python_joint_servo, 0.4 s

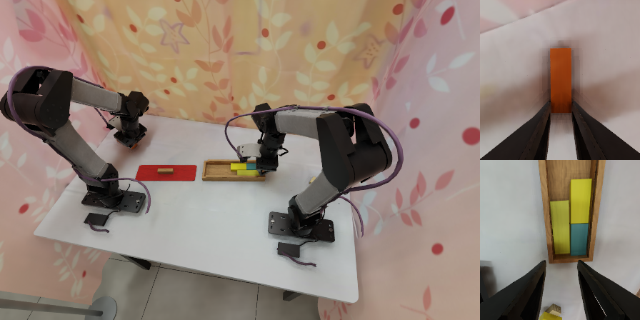R joints 33 80 44 -49 -6 -63, 184 -169 63, 2 14 -99, 99 12 4, 44. L joints -3 89 39 -34 -23 -70, 247 363 27, 12 38 -92, 93 -36 -2, 28. Camera -277 -162 707, 60 9 -80, 15 -99 0
right.servo_j([0.578, 1.396, 0.773, -0.855, -0.105, -1.107])
right.gripper.move(0.044)
left.servo_j([-0.050, 1.545, 0.683, -0.592, -0.398, -1.226])
left.gripper.move(0.028)

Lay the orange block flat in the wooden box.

right.servo_j([0.467, 1.300, 0.766, -0.949, -0.095, -1.153])
right.gripper.move(0.053)
left.servo_j([-0.074, 1.322, 0.735, -0.760, -0.325, -0.935])
left.gripper.move(0.017)
